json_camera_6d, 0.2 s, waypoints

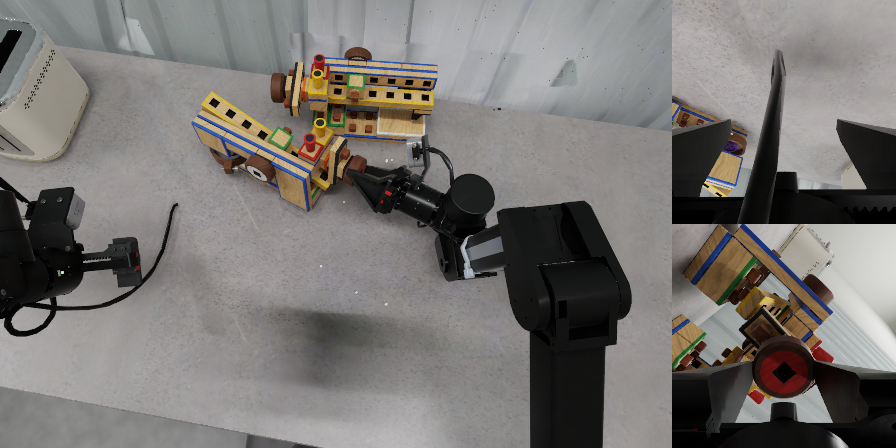R 36 -85 711, -87 -46 17, -32 28 -90, 51. L -323 53 599, 5 -4 100, -99 10 5, 92. Camera 757, 0 -37 -93
{"right": {"position": [0.036, -0.085, 0.711], "rotation": [-0.363, 0.846, 0.391, -0.324, 0.279, -0.904], "gripper": 0.051}, "left": {"position": [-0.323, 0.053, 0.599], "rotation": [0.104, 0.994, 0.031, -0.994, 0.102, 0.049], "gripper": 0.092}}

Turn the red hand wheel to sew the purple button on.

{"right": {"position": [0.035, -0.085, 0.713], "rotation": [-0.107, 0.535, 0.838, -0.480, 0.711, -0.514], "gripper": 0.011}, "left": {"position": [-0.323, 0.053, 0.599], "rotation": [0.104, 0.994, 0.033, -0.994, 0.102, 0.049], "gripper": 0.092}}
